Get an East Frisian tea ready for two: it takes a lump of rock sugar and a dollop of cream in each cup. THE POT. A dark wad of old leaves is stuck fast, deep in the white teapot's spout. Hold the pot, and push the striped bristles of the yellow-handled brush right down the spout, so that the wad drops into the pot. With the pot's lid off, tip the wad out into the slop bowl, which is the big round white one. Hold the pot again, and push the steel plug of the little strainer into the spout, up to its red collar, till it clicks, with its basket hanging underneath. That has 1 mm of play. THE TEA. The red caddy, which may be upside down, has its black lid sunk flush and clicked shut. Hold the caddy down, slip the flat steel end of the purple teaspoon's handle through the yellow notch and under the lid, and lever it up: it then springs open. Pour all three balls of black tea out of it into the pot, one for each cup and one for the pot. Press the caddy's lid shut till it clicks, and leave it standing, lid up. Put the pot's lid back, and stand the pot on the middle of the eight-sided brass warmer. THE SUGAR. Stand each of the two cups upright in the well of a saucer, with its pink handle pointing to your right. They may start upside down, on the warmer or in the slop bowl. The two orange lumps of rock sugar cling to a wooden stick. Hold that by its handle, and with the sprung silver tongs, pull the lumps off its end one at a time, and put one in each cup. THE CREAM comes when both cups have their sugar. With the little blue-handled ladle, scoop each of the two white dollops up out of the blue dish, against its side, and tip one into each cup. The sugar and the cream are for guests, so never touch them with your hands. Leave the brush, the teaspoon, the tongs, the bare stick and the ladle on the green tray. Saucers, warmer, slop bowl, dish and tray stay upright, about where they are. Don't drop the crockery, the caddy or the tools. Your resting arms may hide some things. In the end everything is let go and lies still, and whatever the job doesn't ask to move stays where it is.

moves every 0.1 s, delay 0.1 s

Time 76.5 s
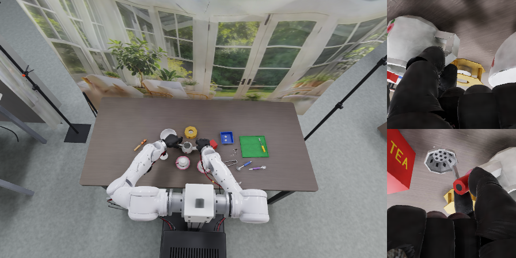C561 R515834403441580508479495402009e577795300 L484838410569572488516501599008e413777313

R497502503494493497494
R495503502494492498494
R495504499501500501494
R497504497507509503494
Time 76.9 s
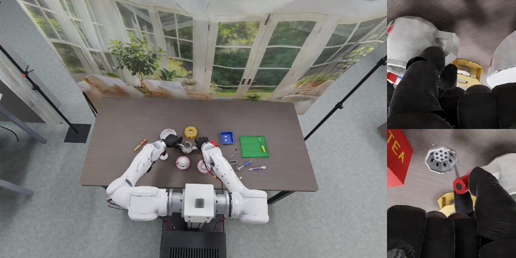C561 R514835405443582501485491402009e578794304 L483838410568572489516501599008e413777313

R496504494505507503494
R496503494
R496502495
R496502496
